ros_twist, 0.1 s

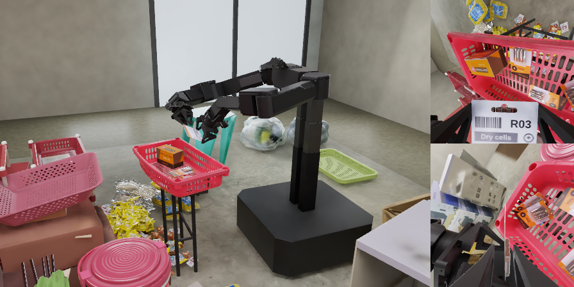R 555 5 251, -11 84 -54, 60 -38 -71, 23. L 496 16 197, 33 -51 -79, -8 82 -57, 75. Camera 1013 1695 797, -31 -89 -34, -94 33 0

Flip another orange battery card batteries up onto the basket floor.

right_twist: {linear: {x: 0.000, y: 0.014, z: -0.005}, angular: {x: 0.03, y: 0.01, z: 0.00}}
right_gripper: {position: 0.024}
left_twist: {linear: {x: 0.000, y: 0.000, z: 0.000}, angular: {x: 0.00, y: 0.00, z: 0.00}}
left_gripper: {position: 0.063}
